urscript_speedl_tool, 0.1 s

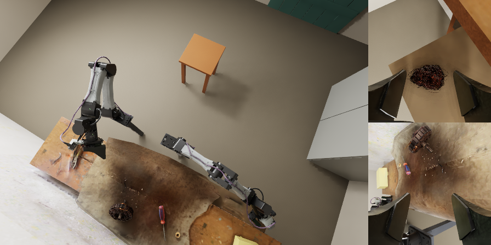R -442 999 62, 1 42 -91, -58 74 34, 69. L 483 1259 -312, 49 45 -75, -84 1 -54, 80. Camera 1278, 0 97 23, 100 0 0

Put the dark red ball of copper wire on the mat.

speedl(in_tool([0.000, 0.000, 0.000, 0.00, 0.00, 0.00]), a=5) # right
rq_move(52) # right
speedl(in_tool([0.000, 0.000, 0.000, 0.00, 0.00, 0.00]), a=5) # left
rq_move(29) # left
